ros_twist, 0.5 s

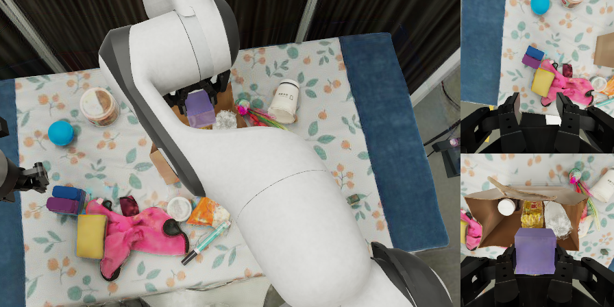R 528 -1 325, -23 -5 -97, 25 -97 -1, 44. L 377 318 323, 0 0 -100, 26 -97 0, 48. Camera 203 -45 1143, 26 -1 -96, -6 -100 0

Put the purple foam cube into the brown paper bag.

right_twist: {linear: {x: 0.000, y: 0.014, z: -0.003}, angular: {x: 0.00, y: 0.00, z: 0.00}}
right_gripper: {position: 0.004}
left_twist: {linear: {x: 0.000, y: 0.000, z: 0.000}, angular: {x: 0.00, y: 0.00, z: 0.00}}
left_gripper: {position: 0.048}
